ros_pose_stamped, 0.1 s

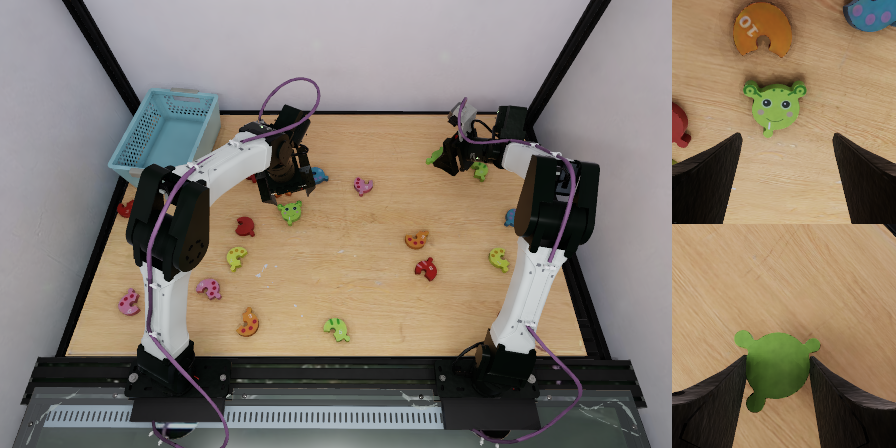R 544 -284 63, 57 65 -50, 76 -65 2, 49. L 411 105 76, 36 1 -93, 26 -96 9, 75. Camera -119 -3 849, 50 0 -86, 0 -100 0
right_pose: {position: {x: 0.5435, y: -0.2835, z: 0.0631}, orientation: {x: -0.784, y: -0.366, z: -0.460, w: 0.200}}
right_gripper: {position: 0.0489}
left_pose: {position: {x: 0.4111, y: 0.1055, z: 0.0759}, orientation: {x: 0.973, y: 0.137, z: 0.183, w: 0.022}}
left_gripper: {position: 0.0746}

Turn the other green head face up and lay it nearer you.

right_pose: {position: {x: 0.5365, y: -0.2722, z: 0.0890}, orientation: {x: -0.806, y: -0.328, z: -0.444, w: 0.213}}
right_gripper: {position: 0.0356}
left_pose: {position: {x: 0.3927, y: 0.0709, z: 0.1134}, orientation: {x: 0.954, y: 0.118, z: 0.243, w: 0.130}}
left_gripper: {position: 0.0703}
